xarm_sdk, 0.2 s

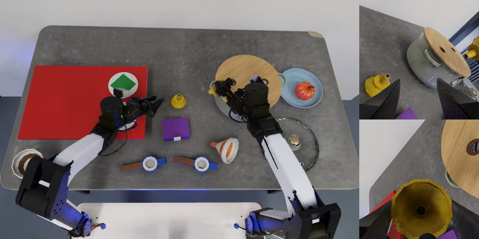R 421 -172 241, 76 36 -54, -24 -61 -75, 64. L 412 47 180, 58 -78 -24, -51 -58 63, 41. Camera -1 -3 993, 38 -3 -92, -1 -100 3
right.set_servo_cartesian([421.3, -171.9, 240.5, -125.5, -22.2, -49.3])
right.set_gripper_position(619)
left.set_servo_cartesian([411.6, 47.1, 180.2, 111.2, -47.3, 21.0])
left.set_gripper_position(396)

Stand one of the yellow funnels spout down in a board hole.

right.set_servo_cartesian([424.7, -207.5, 232.7, -136.5, -28.6, -43.6])
right.set_gripper_position(479)
left.set_servo_cartesian([420.3, 40.8, 166.4, 125.4, -52.6, 5.8])
left.set_gripper_position(408)
